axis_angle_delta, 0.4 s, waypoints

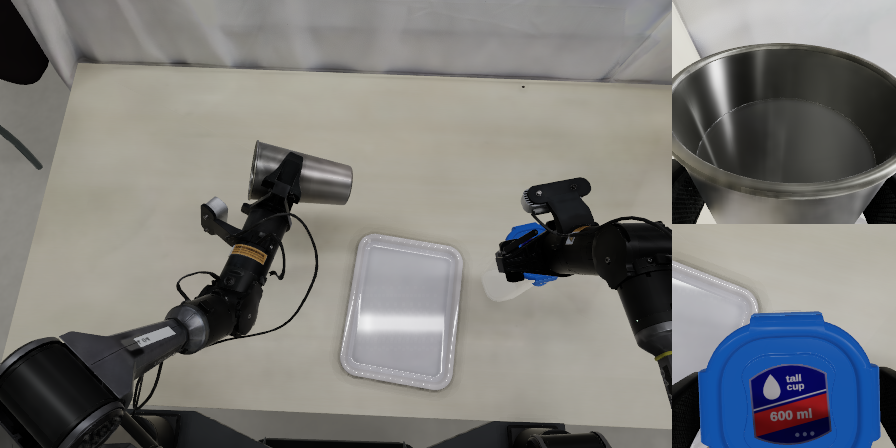R 275 -263 206, 28 10 -96, 25 -97 -3, 91. L 377 99 218, 95 -28 -16, 8 -27 96, 78. Camera 52 18 912, 34 1 -94, 3 -100 0

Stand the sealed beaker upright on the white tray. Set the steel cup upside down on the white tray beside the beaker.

right position: 1.8 6.9 0.6; rotation: -0.08 -0.20 0.98 9.1; gripper: 7.0
left position: -4.2 -2.0 2.4; rotation: -0.97 0.25 0.06 28.8; gripper: 6.0
